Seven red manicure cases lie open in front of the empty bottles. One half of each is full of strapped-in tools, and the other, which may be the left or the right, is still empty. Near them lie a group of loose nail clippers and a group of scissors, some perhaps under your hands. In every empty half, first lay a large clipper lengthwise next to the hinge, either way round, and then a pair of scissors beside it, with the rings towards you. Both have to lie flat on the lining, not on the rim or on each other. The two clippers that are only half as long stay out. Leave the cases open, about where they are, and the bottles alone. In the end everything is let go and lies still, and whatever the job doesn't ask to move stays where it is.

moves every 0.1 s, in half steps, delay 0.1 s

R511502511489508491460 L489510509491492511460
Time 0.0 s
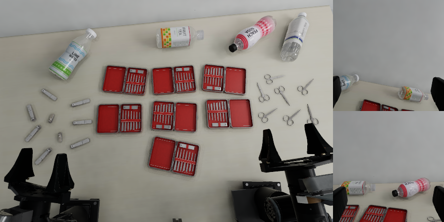C576 R568609266484494599599505516100 L428603251509487599594468488100

R525502520479514482460 L477518516482484521460
R534504529470520478460 L468528524474480530460
R540502533468520474476 L464526523471480534463
R544508535464518473489 L464524523469480536476
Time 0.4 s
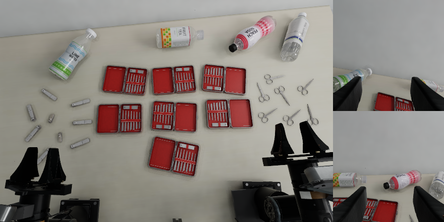C576 R572610270493509599600499507046 L424608254500499600598480500038

R546510535464518473500 L462524521469482534491
R550514536462516475500 L461526519467484534500
R551516538460514475500 L461526519465486534500
R555520538458512477500 L459528517463488533500
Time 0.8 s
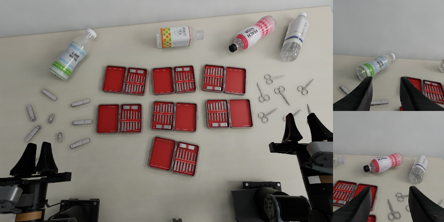C576 R578612275504527596599488499044 L419613256491515598599496510030

R560522536457512481500 L459530515464488531500
R562526537457510485500 L457532511462490529500
R564530535457508489500 L457534511462492529500
R564536533459506491500 L457534509460496527500
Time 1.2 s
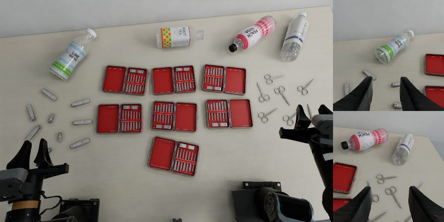C576 R590616281517550585597475496044 L411620258479535591597518515030

R564538529458506493500 L457536507458498525500
R564540525460504497500 L456536503456500523500
R565542523462504499500 L458540501457502519500
R567546519462500497500 L460542499457504515500
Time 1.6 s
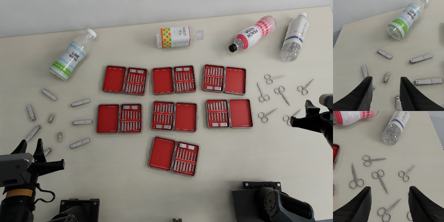C576 R600623286521568571596472498044 L404627258471553580593536510030

R563548515464500501500 L462542497455508513500
R563550511466500504500 L462544495455510511500
R562550508468500506500 L462544493455510507500
R562552504469500508500 L465546491456512505500
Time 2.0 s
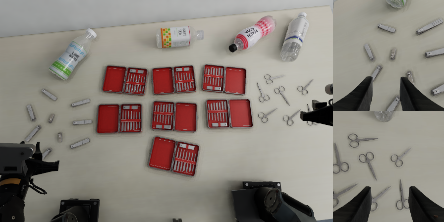C576 R611632288520581556596474503044 L398635256470570565590543495030

R560552500471500510500 L465548489456514503500
R558554496473498512500 L467550486456518499500
R557556494475498512500 L469552484456520495500
R553558492477496514500 L471552480459522489500
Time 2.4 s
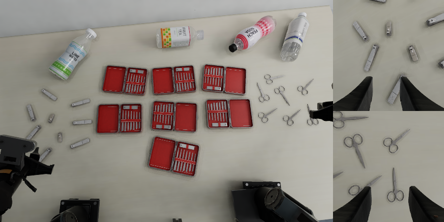C576 R621641288516589543598480506044 L392643253474585547588540476030

R553560490477496514500 L474552478461524487500
R549562486479496517500 L478554476463526481500
R547562483479498517500 L480556476465526479500
R541558481483498517500 L484550477472526476500
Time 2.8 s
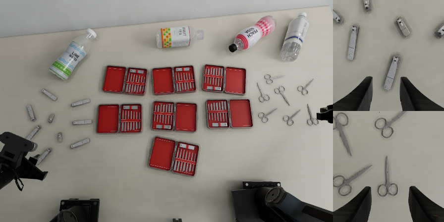C576 R630651286508595531599488509044 L388653249488595529586525456030

R535550482485498515500 L487544479478524476500
R527542484487496513500 L493536483483520479500
R517526491491496509500 L499522492491514485500
R511522491493498508500 L500518494495510486500
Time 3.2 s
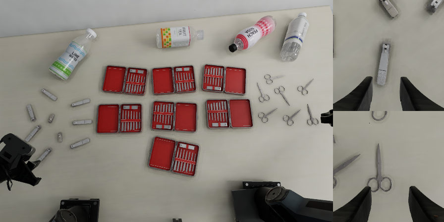C576 R635658283502597525599495510044 L385659245500598519582511444030

R511520491495498508500 L500516494497508486500
R511522489495498508500 L500516494497508486500
R509520491495498508500 L500512496497508488500
R507518492495498508500 L502512496497508488500
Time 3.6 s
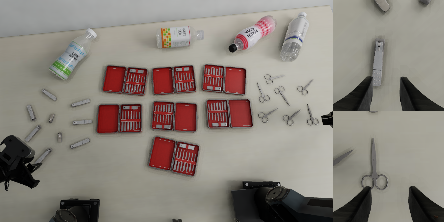C576 R637661282500597523599498510044 L385662244506598517580505440030

R507516492495498508500 L502512496497508488500
R507516492495498508500 L502512496497506488500
R506514494497498508500 L502510498497506490500
R502508496498500506500 L502504500499502492500
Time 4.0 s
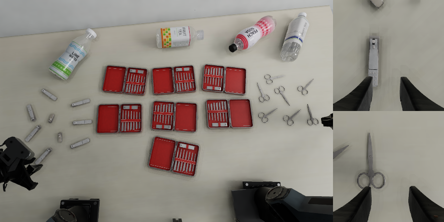C576 R638663281498598521599500511044 L385664243511598515578501437030

R500504498 L502502502500500494500
L504500502
L504500504
R498502498 L504500504
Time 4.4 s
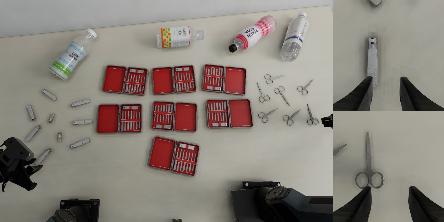C576 R639664281497598521599501511044 L385664243512598515577500437030

L504500504
L504500504
hold
hold
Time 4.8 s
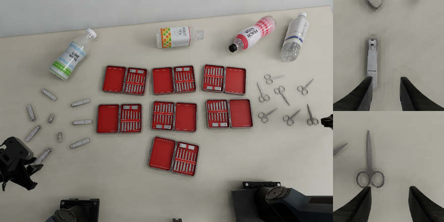C576 R639664281496598520599502511044 L385664243514598515578499437030

hold
hold
L497522520500504500500
L493544540498506500500
L491546541500506502500
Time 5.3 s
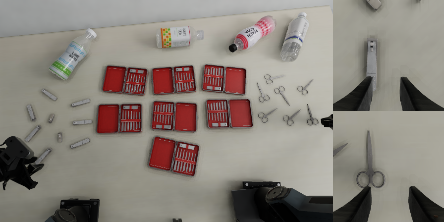C576 R639664281495598520599502511044 L386667245517598513577495436030

L490538533
L490528523
L493520514
L493514510
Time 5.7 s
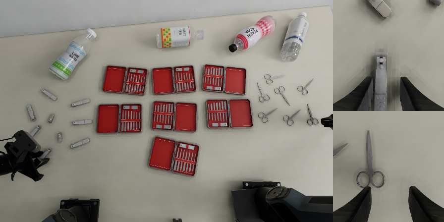C576 R639664281495598520599502511044 L385673249516598513576496435030

L491508507
L496510506
L496510504
L496510504
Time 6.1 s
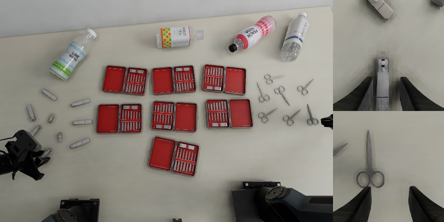C576 R639664281495598520599502511044 L385673249516598514576496435030

L496510502
L496510502
L496510502500500502479
L496510502500500502479
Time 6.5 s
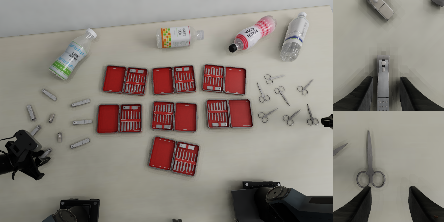C576 R639664281495598520599502511044 L384673250515598515576498435019

L500510498498500502490
L504510496
L504510496
L504510496
R496504504500500500481 L506492494498502500505
